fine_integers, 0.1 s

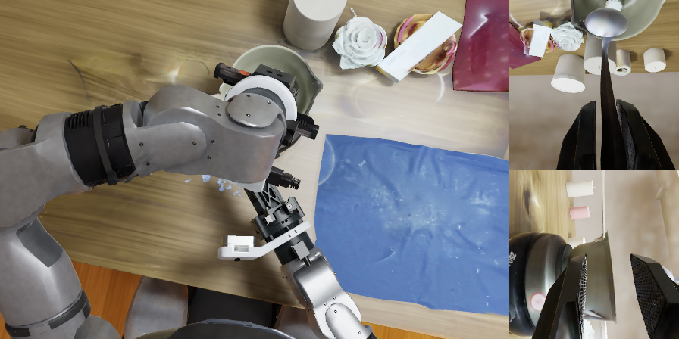R 250 26 117, 75 66 -1, 8 -8 99, 30. L 324 15 270, 57 -14 -81, 14 99 -7, 13. Camera 141 33 870, 14 -2 -99, 21 -98 5
24979,2576,11706,8919,17139,17917,3022,32355,1483,27014,1448,25141,-1471,1340

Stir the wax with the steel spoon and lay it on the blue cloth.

24561,1234,12660,8931,16896,18191,3046,32254,1356,26962,1383,25132,-1681,0
